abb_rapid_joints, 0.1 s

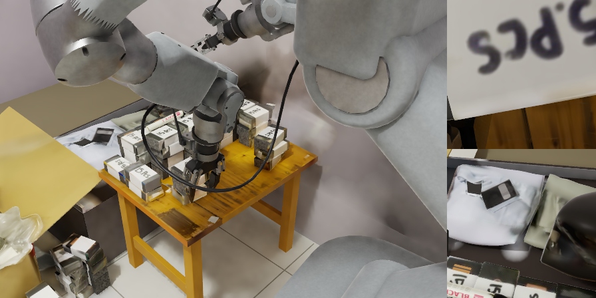R joints -72 82 30 101 5 -33 -9, 542 -196 256, 81 14 -57, 16 -99 -2, 100. L joints 20 -73 75 -77 -115 9 -54, 323 9 22, 14 -2 -99, -14 -99 0, 58. Camera -244 595 679, 54 -64 -55, -76 -65 0
T_ROB_R: MoveAbsJ [-71.6,81.9,29.9,101.1,4.7,-33.3,-9.0], vmax, fine, tool0;
T_ROB_R: g_MoveTo 100.4;
T_ROB_L: MoveAbsJ [19.5,-72.6,74.8,-77.4,-115.2,9.4,-54.1], vmax, fine, tool0;
T_ROB_L: g_MoveTo 57.5;

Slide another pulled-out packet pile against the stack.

T_ROB_L: MoveAbsJ [18.9,-73.5,74.4,-75.5,-115.2,10.2,-53.2], vmax, fine, tool0;
T_ROB_L: g_MoveTo 55.8;
